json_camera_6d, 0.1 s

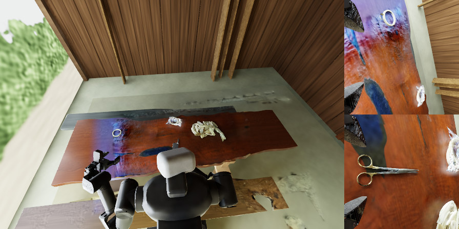R 39 358 1362, 13 -1 99, 98 13 -12, 92. L -450 309 1118, 24 -24 94, 95 25 -18, 92. Camera 1306, -2 -63 -78
{"right": {"position": [0.039, 0.358, 1.362], "rotation": [0.131, -0.991, -0.027, 0.983, 0.134, -0.124], "gripper": 0.092}, "left": {"position": [-0.450, 0.309, 1.118], "rotation": [0.189, -0.938, -0.291, 0.952, 0.247, -0.179], "gripper": 0.092}}

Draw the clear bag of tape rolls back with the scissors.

{"right": {"position": [0.038, 0.359, 1.365], "rotation": [0.136, -0.991, -0.018, 0.982, 0.137, -0.130], "gripper": 0.080}, "left": {"position": [-0.450, 0.309, 1.118], "rotation": [0.189, -0.938, -0.291, 0.952, 0.247, -0.179], "gripper": 0.092}}
